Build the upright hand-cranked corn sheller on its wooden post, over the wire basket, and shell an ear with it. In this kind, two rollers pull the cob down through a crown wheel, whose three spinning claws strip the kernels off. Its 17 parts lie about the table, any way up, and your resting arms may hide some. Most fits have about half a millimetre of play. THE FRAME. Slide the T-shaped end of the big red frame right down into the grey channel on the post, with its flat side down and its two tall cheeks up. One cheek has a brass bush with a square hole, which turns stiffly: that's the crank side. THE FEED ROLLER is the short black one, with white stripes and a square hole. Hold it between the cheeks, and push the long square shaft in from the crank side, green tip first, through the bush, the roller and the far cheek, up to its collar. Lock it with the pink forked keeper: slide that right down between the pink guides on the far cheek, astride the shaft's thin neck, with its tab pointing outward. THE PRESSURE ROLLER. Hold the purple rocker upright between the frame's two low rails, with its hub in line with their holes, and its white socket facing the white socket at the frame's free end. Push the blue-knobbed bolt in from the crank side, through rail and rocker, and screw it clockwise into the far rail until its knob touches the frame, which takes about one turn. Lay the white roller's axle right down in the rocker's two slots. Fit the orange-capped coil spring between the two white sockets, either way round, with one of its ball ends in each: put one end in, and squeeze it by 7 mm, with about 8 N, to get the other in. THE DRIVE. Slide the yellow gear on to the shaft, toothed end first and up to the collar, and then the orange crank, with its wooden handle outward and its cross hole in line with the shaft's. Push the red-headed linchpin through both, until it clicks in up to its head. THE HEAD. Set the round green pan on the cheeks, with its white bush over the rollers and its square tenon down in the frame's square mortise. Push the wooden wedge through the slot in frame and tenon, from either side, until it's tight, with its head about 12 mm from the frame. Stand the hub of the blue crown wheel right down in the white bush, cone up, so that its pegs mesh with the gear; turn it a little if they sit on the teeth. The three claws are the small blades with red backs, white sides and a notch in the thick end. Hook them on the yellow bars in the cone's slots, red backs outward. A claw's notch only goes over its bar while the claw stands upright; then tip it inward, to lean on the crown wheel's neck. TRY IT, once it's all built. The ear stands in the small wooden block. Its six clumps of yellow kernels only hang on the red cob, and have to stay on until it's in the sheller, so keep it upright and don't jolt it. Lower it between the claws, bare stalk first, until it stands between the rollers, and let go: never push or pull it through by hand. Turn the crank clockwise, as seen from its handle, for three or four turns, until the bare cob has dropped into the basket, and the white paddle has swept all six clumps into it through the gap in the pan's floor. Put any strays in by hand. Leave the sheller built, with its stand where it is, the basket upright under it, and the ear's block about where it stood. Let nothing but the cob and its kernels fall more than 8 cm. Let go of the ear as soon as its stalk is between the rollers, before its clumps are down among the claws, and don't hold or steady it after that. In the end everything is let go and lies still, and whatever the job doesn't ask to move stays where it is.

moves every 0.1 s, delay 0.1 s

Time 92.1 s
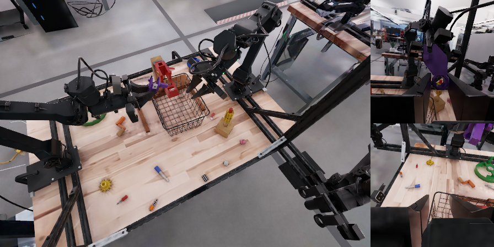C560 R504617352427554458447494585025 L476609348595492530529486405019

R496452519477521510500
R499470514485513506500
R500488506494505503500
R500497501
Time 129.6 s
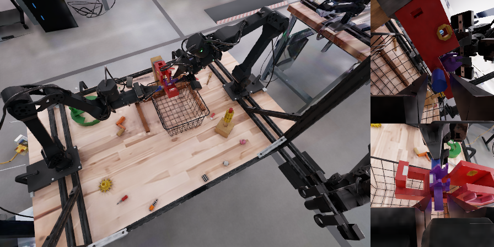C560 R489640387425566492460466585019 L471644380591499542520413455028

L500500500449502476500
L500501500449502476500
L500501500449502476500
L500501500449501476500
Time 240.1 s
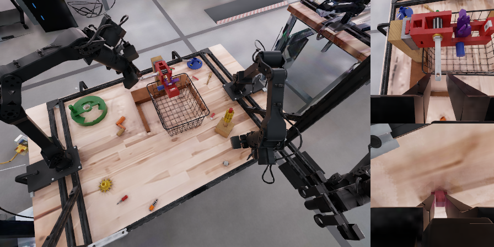C560 R570688337492596528402497482011 L454628385547581533542513410019

R500501500500500500490
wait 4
R500492500
R500478501
R500473500
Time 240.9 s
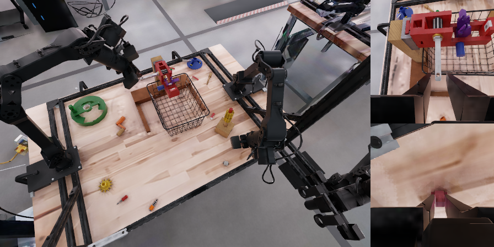C560 R570686337492596527402497482011 L454628385547581533542513410019

R500484501
R500496501
hold
hold
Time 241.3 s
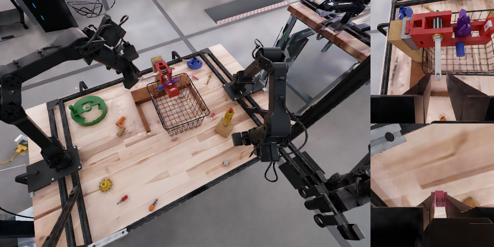C560 R570680337492596528402497482011 L454628385547581533542513410019

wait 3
R498500500
R494497499498503499490
R487493498495507498490
R478489497491510497490
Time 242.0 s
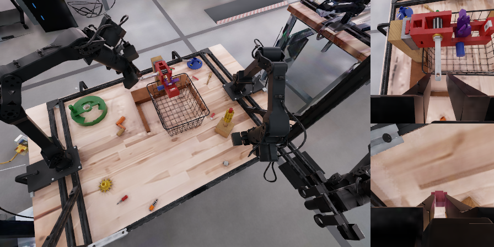C560 R568680337494596526401498484011 L454628385547581533542513410019

R471485497489513496490
R466481498486516495490
R460478501484518496490
R454474505482520497490
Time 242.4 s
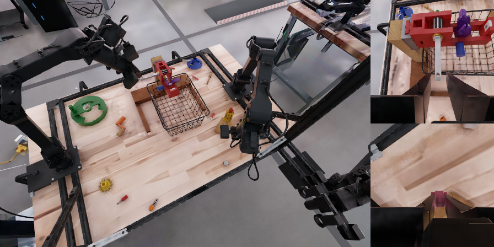C560 R557673336503599511400503504011 L454628384547582533542512410019

R449470508479521498490
R446466513477522499490
R444464520477522502490
R444461527477522504490
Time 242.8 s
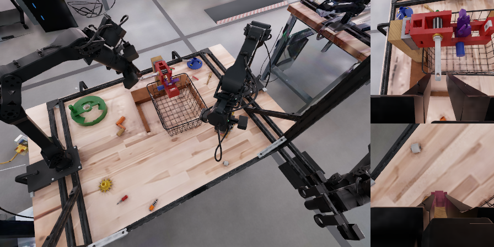C560 R536661340504598480406510533011 L454628384547582533542512410019

R446459534476522507490
R449457540476522510490
R454456547478522512490
R461455551480521515490
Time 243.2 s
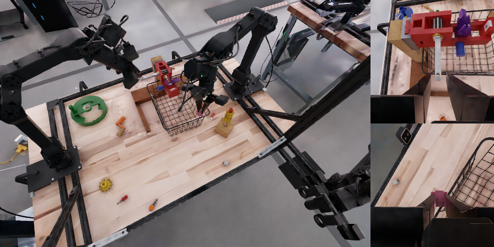C560 R514645353483586451419516556011 L454628384547582533542512410019

R469456554482520517490
R476457555484518518490
R484459554487517519490
R491462552490516519490
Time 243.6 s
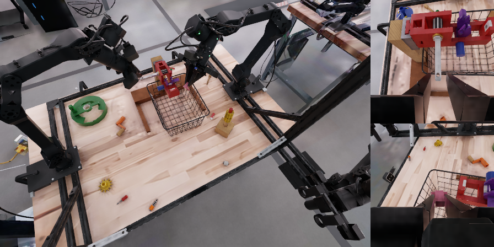C560 R502627375450564441434516573011 L454628384547582533542512410019

R498465547493515519490
R503469543495514518490
R507474537497512517490
R508477531499510515490
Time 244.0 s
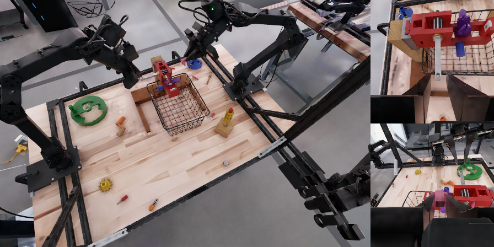C560 R500614393425542449447508584011 L454628385547581533542513410019

R509482524500508513490
R508486519501507510490
R506490513501505507490
R504494508500503504490
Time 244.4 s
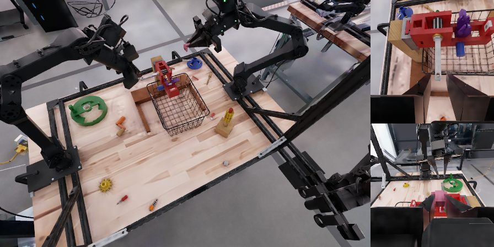C560 R503606403414528458456501590011 L454628385547581533542513410019

R502497503
hold
hold
hold
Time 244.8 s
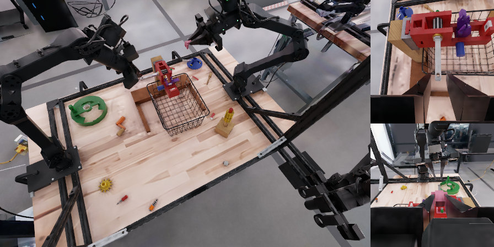C560 R504605404413526459457499590011 L454628385547581533542513410019

hold
R497503500
R488509501
R477520500
R471528499
R470534498
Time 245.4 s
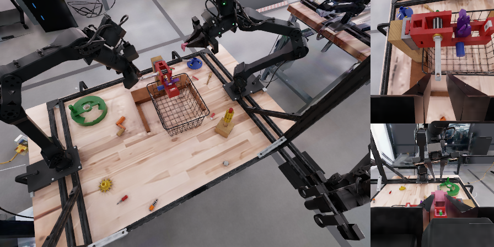C560 R501608403412524459457498590012 L454628385547581533542513410019

R472536496
R478534494
R484528494
R491518496
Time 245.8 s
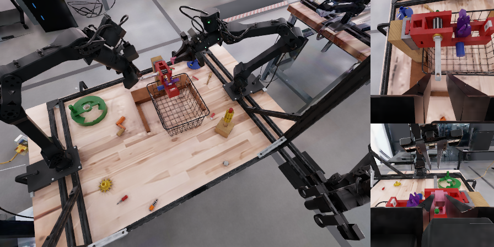C560 R489623402413526459457499590012 L454628385547581533542513410019

R497508497
hold
hold
hold
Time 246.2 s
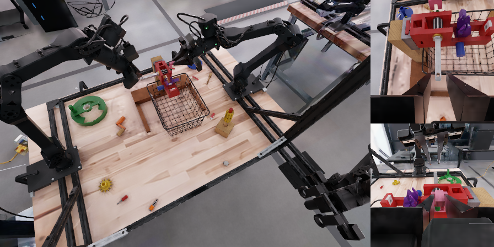C560 R487628401413526459457499590012 L454628385547581533542513410019

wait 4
R499500499500500501490
R497499498
R498498497
R499499498
hold
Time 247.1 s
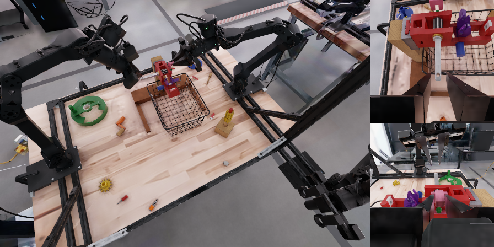C560 R486628400412525459457499590012 L454628385547581533542513410019

hold
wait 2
R500501500
R499503500
R499504500
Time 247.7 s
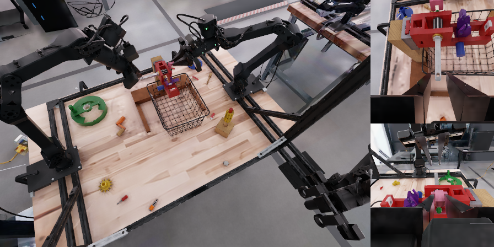C560 R486628400412525459457499590012 L454628385547581533542513410019

hold
hold
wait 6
R500502500
R500504500
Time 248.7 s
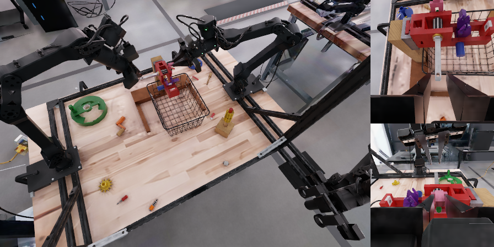C560 R486628400412525459457498590012 L454628385547581533542513410019

R500505500
R500504500
R500505500
R500506500
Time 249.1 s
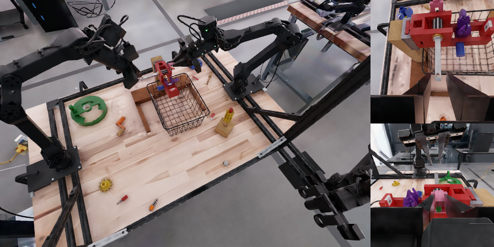C560 R486629400412524459457498590012 L454628385547581533542513410019

R500508500
R500503500
R499502500
R499503500
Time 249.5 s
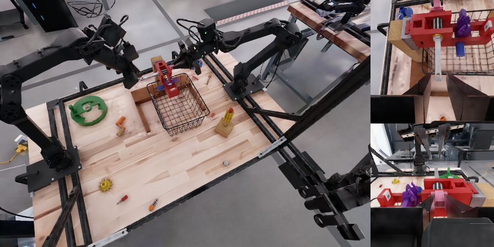C560 R486632400412525459457499590012 L454628385547581533542513410019

R500504500
R500504500
hold
hold
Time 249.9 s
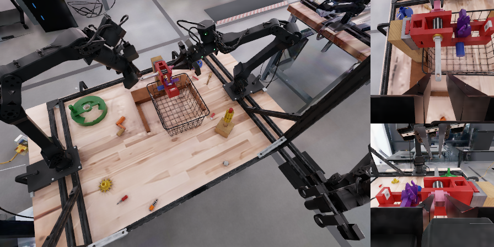C560 R486633400412525459457498590012 L454628385547581533542513410019

hold
hold
R500501499500499500514
R500501500500499500508
R500501500500500499506
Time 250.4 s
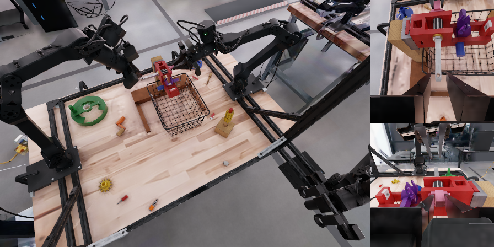C560 R486633400412525459457498590013 L454628385547581533542513410019

R500498500
R500497500
R500498501
hold
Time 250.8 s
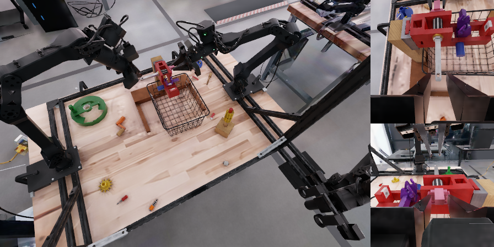C560 R486634400413526459457499590020 L454628385547581533542513410019

hold
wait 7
R505498502500500501518
R510497505500500501518
R512498505500500500512
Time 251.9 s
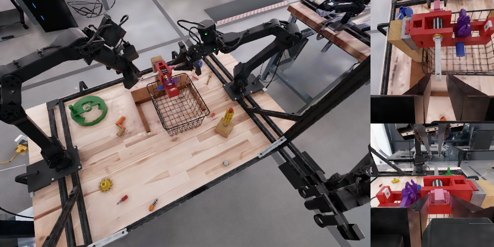C560 R487633401412525459457499590031 L454628385547582533542513410019

R511499504
R509499504
R508498504
R507498503
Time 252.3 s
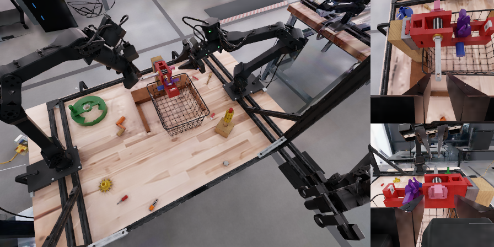C560 R491632402412525459457499590037 L454628384547582533542513410019

R506499503
R506499502
R506499502
R506499502
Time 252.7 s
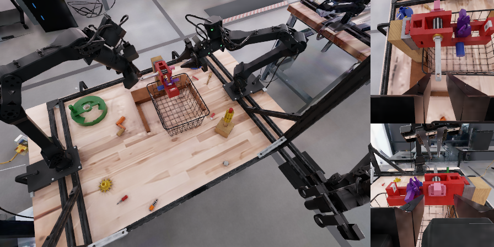C560 R494631404412525459457499590037 L454628384547582533542513410019

R505499502
R504499502
R504500501
R504499502
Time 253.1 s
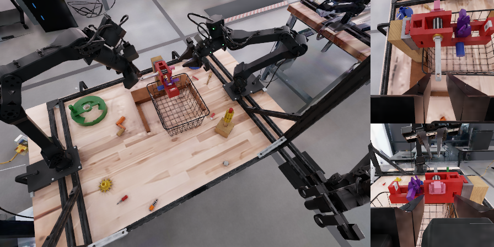C560 R495631405412525459457499590037 L454628384547582533542513410019

R505499501
R505499502
R504499502501500500500
R504500502
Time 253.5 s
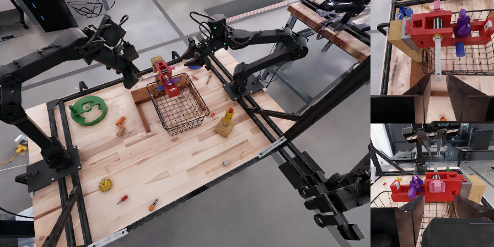C560 R497630406412525459457499590037 L454628384547581533542513410019

R504498502
R504498501
R503499501
hold
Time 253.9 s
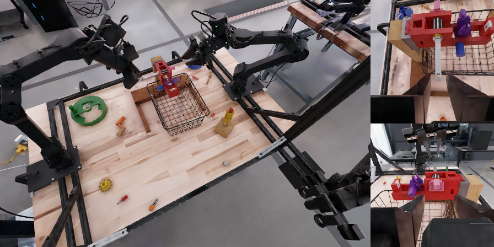C560 R499630406412525459457499591037 L454628384547581533542513410019

hold
hold
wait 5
R499500498499499498500
R498498492495499494500
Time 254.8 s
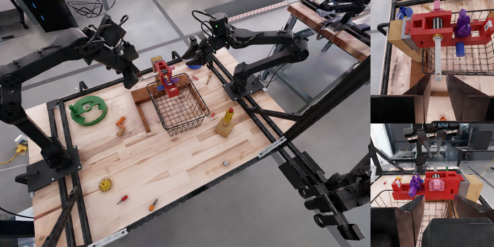C560 R499630406412525459457499590038 L454628384547581533542513410019

R495498483491498488500
R494496474488497483500
R494498467486498478500
R497499461486499474500
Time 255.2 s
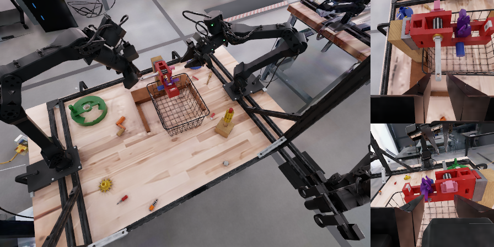C560 R497629400418533454455514589038 L454628384547581533542513410019

R500500456488499471500
R505501454491500470500
R510501452494501471500
R514502454498502473500
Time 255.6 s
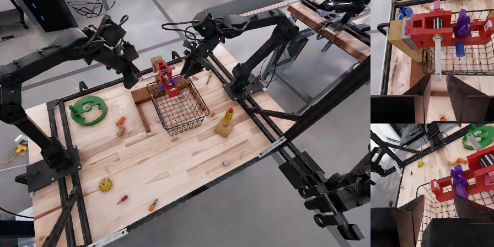C560 R498629383436554446466543584038 L454628384547581533542513410019

R517503457501502475500
R519502463503502479500
R518502470504503484500
R514501478504502489500
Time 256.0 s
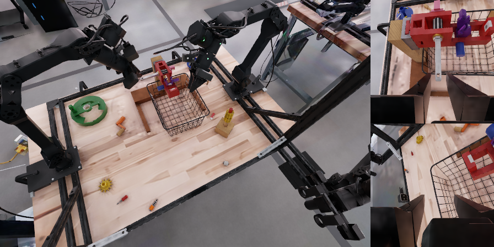C560 R506630364459575449486550585038 L454628384547581533542513410019

R508500488502502494500
R503500496
hold
hold
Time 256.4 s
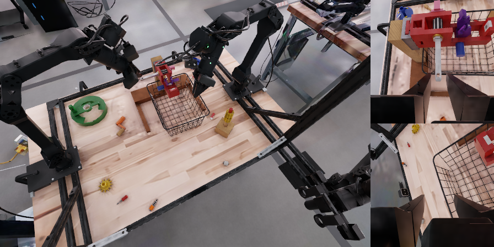C560 R509630360464580452492548587038 L454628385547581533542513410019

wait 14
R500501497501500499500
R501507488502500495500
R503515477504502492500
R506524466506503489500
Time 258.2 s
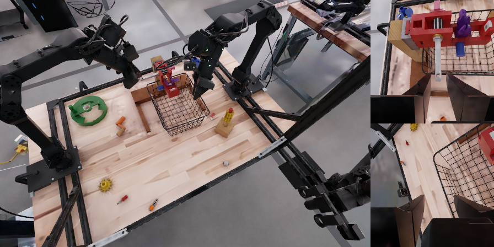C560 R510632357466583455494546588038 L454628385547581533542513410019

R511530456508504488500
R517537449511505488500
R525542445513505489500
R533547446515506491500
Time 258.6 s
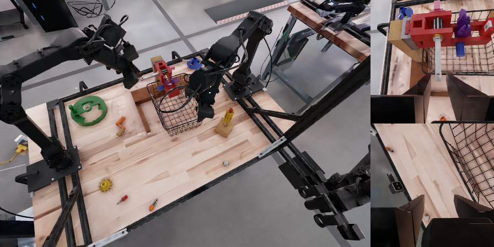C560 R515646339478592468506534594038 L454628385547581533542513410019

R541550447515505495500
R546551453515505498500
R549549459514504501500
R546546468512503503500
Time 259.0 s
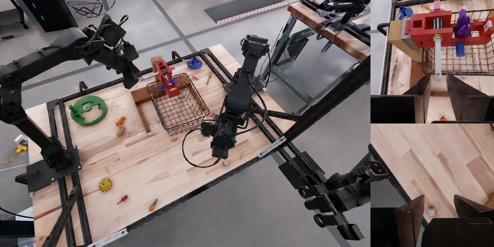C560 R532666320482598491514512598038 L454628385547581533542513410019

R540539477509502504500
R531529485507502504500
R519517491504501503500
R507507497
